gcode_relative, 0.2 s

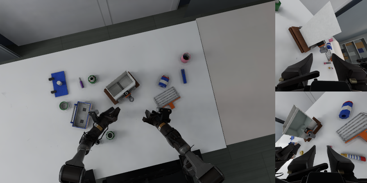R 313 -146 119, 66 31 -69, -19 -81 -55, 36. L 375 35 103, 60 -72 -34, -22 -55 80, 60. Camera 237 -64 1499, 15 -3 -99, -22 -98 0

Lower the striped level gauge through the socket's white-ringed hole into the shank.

T1 G91 G1 X-6.3 Y-10.0 Z-0.4 A3.6 B4.5 C-5.5 S36.8
T2 G91 G1 X0.0 Y0.0 Z0.0 A0.0 B0.0 C0.0 S60.2
